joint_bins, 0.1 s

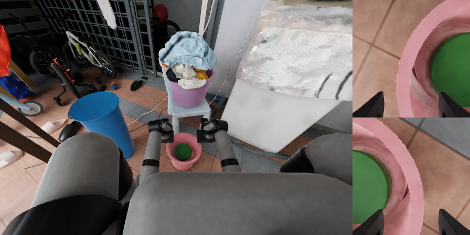R joints 13 -3 -8 -111 11 81 13, 477 -99 265, 31 11 -94, 5 -99 -10, 42. L joints 14 -1 -6 -112 13 81 14, 473 116 264, 31 -10 -94, -2 -99 10, 42. Torso joints 175. Base. Camera 62 59 904, 69 0 -73, 1 -100 0

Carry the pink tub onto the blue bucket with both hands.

129 130 127 134 127 123 126 153 130 127 128 132 107 126 111 152 128 128 128 128
